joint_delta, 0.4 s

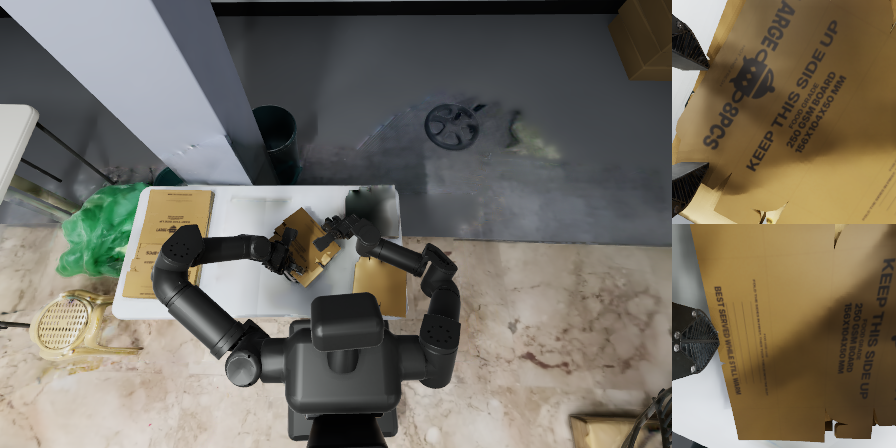R joints -50 -25 73 -95 33 23 59, 489 68 81, 29 38 -88, 70 55 46, 0. L joints 66 133 32 -119 139 27 33, 304 201 67, -1 -11 -99, -32 -94 10, 83. Camera 64 12 1314, 33 0 -94, 0 -100 0

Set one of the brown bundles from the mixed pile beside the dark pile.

R499503498477498503511500 L483497510494509504503499
